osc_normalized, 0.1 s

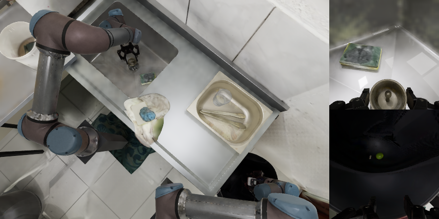R 438 -549 644, -17 24 -96, -98 -4 17, 49. L 526 499 683, -33 -57 -75, -86 52 -1, 62. Camera 264 -24 1893, 13 12 -98, 66 -75 0

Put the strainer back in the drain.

[0.000, 0.000, 0.000, 0.000, 0.000, 0.000, -0.12, -0.002, 0.000, 0.000, 0.000, 0.000, 0.000, 0.50]
